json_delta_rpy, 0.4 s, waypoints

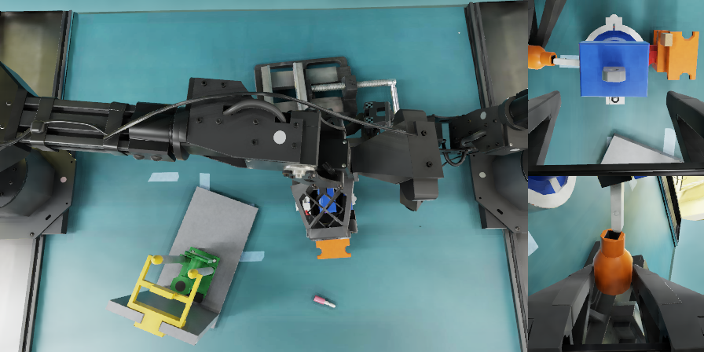R 51 -102 72, 4 95 -31, 33 28 90, 25. L -45 -83 182, 0 -28 -96, -100 -5 1, 76. Camera -142 2 673, 23 2 -97, -1 -100 -2

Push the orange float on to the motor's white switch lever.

{"right": {"rotation": {"roll": -0.2, "pitch": -0.3, "yaw": -0.4}, "grip": 0.17}, "left": {"position": {"x": -0.6, "y": -8.6, "z": -29.9}, "rotation": {"roll": 0.6, "pitch": -0.4, "yaw": 0.3}, "grip": 0.99}}
